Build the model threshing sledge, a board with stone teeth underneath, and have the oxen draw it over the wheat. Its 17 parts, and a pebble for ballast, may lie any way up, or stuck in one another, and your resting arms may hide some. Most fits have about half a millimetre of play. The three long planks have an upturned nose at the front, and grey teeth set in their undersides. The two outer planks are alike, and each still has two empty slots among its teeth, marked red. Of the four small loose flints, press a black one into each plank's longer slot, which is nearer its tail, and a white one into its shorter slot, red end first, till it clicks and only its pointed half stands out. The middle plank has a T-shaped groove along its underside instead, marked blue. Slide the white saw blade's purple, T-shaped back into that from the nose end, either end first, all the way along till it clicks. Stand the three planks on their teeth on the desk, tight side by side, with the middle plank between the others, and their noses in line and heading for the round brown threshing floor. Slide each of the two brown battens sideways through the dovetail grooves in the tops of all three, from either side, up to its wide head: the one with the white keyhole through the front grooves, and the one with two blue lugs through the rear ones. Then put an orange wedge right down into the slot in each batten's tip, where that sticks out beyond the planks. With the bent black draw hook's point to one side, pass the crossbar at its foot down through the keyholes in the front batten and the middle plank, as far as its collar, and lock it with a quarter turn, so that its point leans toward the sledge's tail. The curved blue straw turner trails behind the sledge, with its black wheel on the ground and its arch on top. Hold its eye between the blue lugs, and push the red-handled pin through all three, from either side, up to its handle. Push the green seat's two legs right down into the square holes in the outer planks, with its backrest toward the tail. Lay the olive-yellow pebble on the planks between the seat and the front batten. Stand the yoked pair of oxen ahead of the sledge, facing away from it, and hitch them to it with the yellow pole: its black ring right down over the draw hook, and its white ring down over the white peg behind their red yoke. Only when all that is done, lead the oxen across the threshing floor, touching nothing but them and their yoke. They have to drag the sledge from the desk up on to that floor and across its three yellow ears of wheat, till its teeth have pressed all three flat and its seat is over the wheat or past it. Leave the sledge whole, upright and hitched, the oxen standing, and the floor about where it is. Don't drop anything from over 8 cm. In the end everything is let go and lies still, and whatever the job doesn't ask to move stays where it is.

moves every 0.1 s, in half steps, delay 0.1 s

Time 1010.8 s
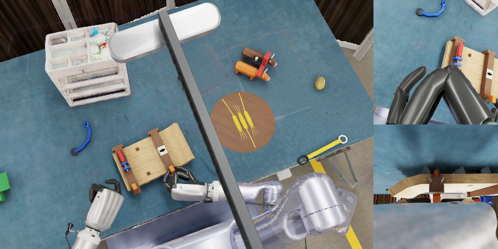C569 R491798328459551576411499454021e594749286 L443777311484579560572468561026e405718251

R500494496501500503507
R499494497
R504490491
R505486487
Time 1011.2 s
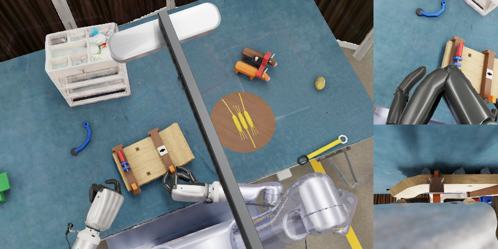C569 R491798328459550576411498454024e594749285 L443777311484579560572468561026e405718251

R506486485
R504490491
R505488487
R510484480
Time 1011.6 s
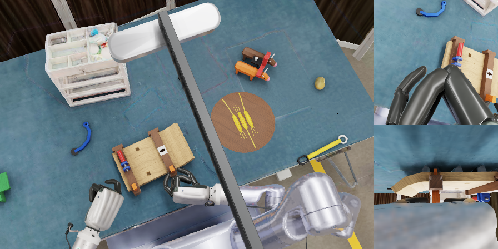C569 R492796325459550576411498454024e596748283 L443777311484579560572468561026e405718251

R508488486
R502494494
R501496498
R501496498
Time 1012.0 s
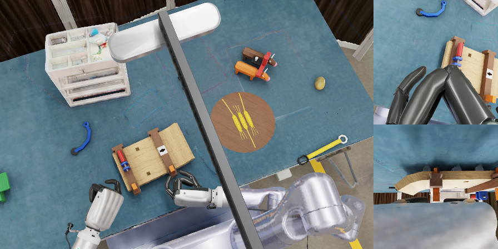C569 R493795324459550576411498454024e599746283 L443777311484579560572468561027e405718251

R499494497
R499494497
R499494497
R501496498
R501496498
R499494497
R498494499
R499494497
R501494498
R516482509507490488518
R532472517512482475518
R541470521516480470525
R541470521516480470519
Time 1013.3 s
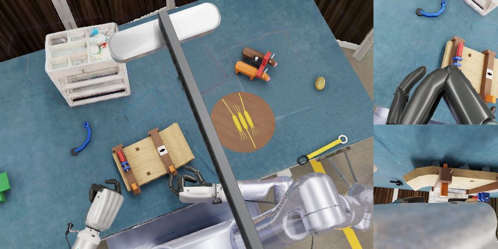C569 R499791326460552575417513446047e607738292 L443777311484579560572468561027e405718251

R539468520516480470524
R539468520516478470519
R540470518516478470510
R539470520517478473500
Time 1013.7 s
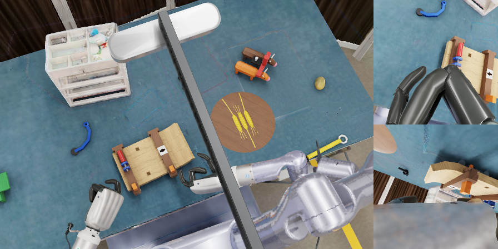C569 R507785331461553575430536438067e615721309 L443777311484579560572468561027e405718251

R536472517515478474500
R532478513513482477500
R524482510511486483500e497440529
R512490503506492491500
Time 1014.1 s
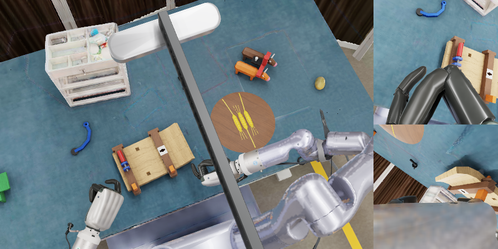C569 R514781335462554575445552435067e616705320 L443777311484579560572468561027e405718251

R508490501507490494500
R511490500503490493500
R513492501504492491500
R511492500505492493500
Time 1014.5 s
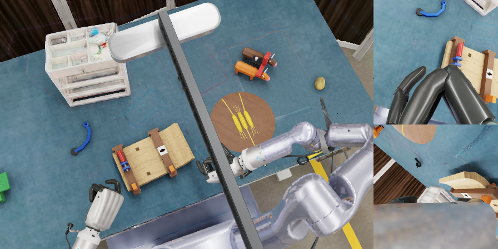C569 R516780336461553575451557434067e615698323 L443777311484579560572468561027e405718251

R511494500505492493500
R511494500503492493500
R510494497503492493500
R505496493501494496500
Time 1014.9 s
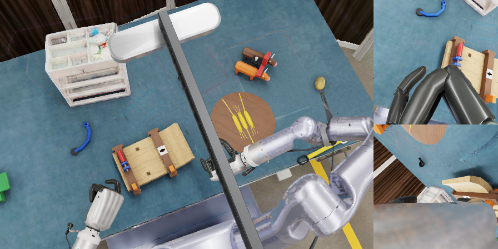C569 R519778338460552576457562435067e614694324 L443777311484579560572468561027e405718251

R501498492
R499500491
R499500493
R500498494
R500498494
R500498494
